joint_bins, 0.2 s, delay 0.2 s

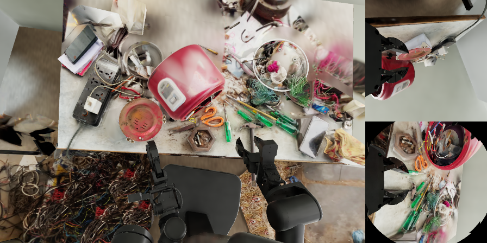R joints 24 -5 19 -146 -2 74 -9, 336 -102 99, 65 15 -75, 23 -97 0, 59. L joints 47 1 -17 -110 80 -44 -19, 260 286 111, 91 41 -10, 21 -23 95, 50. Camera 228 148 975, 17 2 -99, 14 -99 0

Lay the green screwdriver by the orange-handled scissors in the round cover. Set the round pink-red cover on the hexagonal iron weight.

126 132 134 134 128 127 122 122 122 128 121 130 149 119 117 96
